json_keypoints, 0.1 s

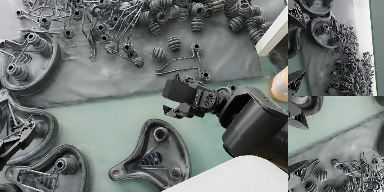R 420 -70 136, 46 38 -80, 85 -43 29, 71. L 383 347 253, 80 -19 -56, -24 -97 -2, 92. Camera 164 41 908, 32 -4 -95, -14 -99 0
{"right": {"points": [364.5, -115.1, 232.4, 380.9, -50.4, 122.7, 458.9, -89.6, 149.2]}, "left": {"points": [286.9, 369.9, 321.1, 369.7, 292.5, 252.5, 396.8, 401.5, 254.3]}}

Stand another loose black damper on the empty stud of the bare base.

{"right": {"points": [422.3, -94.3, 229.4, 443.8, -48.1, 111.5, 518.9, -89.1, 144.9]}}
